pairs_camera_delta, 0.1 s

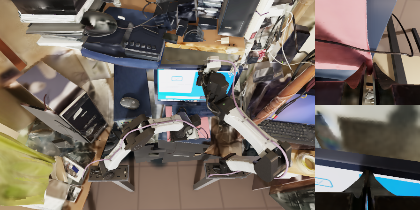R 205 -166 842, -11 -83 55, 99 -10 4, 0. L 84 202 1027, -1 51 86, 8 86 -50, 8. Camera 1002, -1 -51 -86

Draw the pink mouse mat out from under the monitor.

R: position x=+3 y=-8 z=+6 rotation rx=+0.9 ry=+0.5 rz=+0.1 | L: position x=+1 y=+4 z=-4 rotation rx=-0.5 ry=+0.1 rz=+0.0 grip=-8
